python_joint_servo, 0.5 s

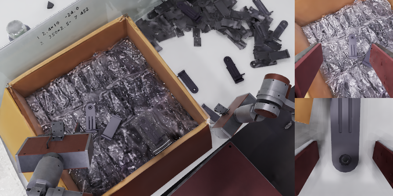R joints 109 -86 -117 -88 8 89 18, 385 -180 15, 26 5 -97, 15 -99 -1, 60. L joints -120 -74 132 -111 -25 83 -15, 610 232 300, 50 -37 -78, -59 -80 0, 51. Torso joints 112. Base. Camera 344 187 1102, 23 -20 -95, -65 -76 0
right.servo_j([1.911, -1.493, -2.041, -1.537, 0.148, 1.553, 0.318])
right.gripper.move(0.060)
left.servo_j([-2.100, -1.298, 2.299, -1.932, -0.442, 1.449, -0.256])
left.gripper.move(0.051)
torso.move(0.112)
base.move(0.000, 0.000, 0.000)

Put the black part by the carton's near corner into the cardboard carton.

right.servo_j([1.910, -1.493, -2.041, -1.539, 0.144, 1.556, 0.313])
right.gripper.move(0.017)
